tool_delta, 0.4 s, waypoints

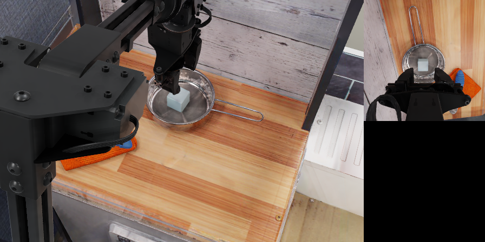R -4 519 401, -1 100 -2, -49 -2 -87, 38. Camera 601, 0 85 53, 100 0 0

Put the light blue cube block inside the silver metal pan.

R500499484502501500501
